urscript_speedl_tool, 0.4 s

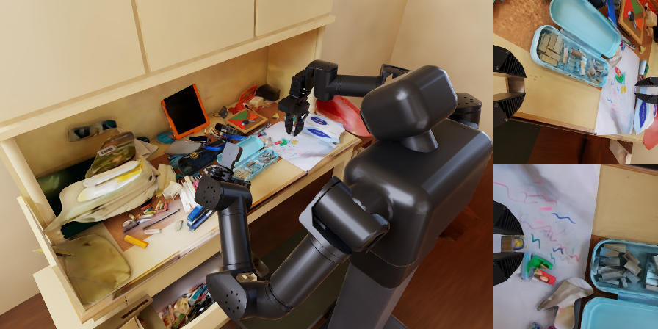R 193 860 1183, -4 100 -4, -81 -1 59, 20. L -7 848 867, 39 64 66, 86 0 -51, 18. Camera 930, 0 66 75, 100 0 0

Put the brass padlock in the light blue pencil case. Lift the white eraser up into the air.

speedl(in_tool([0.257, 0.065, 0.032, -0.05, 0.26, 0.50]), a=5) # right
rq_move(238) # right
speedl(in_tool([0.176, 0.029, 0.155, -0.49, 0.00, 0.41]), a=5) # left
rq_move(245) # left
